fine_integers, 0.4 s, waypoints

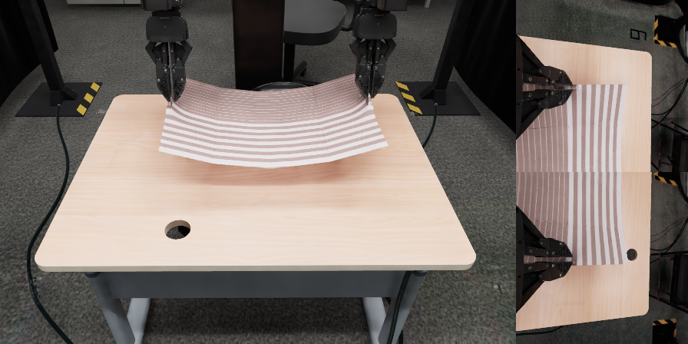R 292 -193 157, 34 0 -94, 2 -100 0, 9. L 283 229 157, 35 0 -94, 2 -100 1, 9. Camera 1074 -10 607, -76 0 -65, 1 100 0
29217,-19301,15663,30933,359,5464,884,28297,22876,15718,30883,352,5559,862

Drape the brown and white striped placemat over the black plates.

22543,-17314,15547,30967,362,5387,0,21708,25017,15602,30948,328,5496,0
